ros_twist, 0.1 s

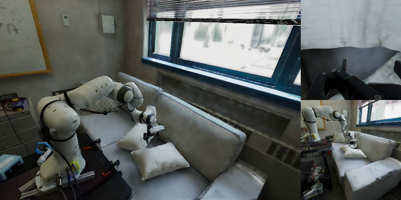R 643 50 135, -6 -18 -98, -97 23 2, 88. Camera -69 -669 1050, 61 66 -44, 75 -66 5

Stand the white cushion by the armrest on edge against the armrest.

twist: {linear: {x: 0.005, y: -0.016, z: -0.121}, angular: {x: 0.00, y: 0.00, z: 0.00}}
gripper: {position: 0.088}
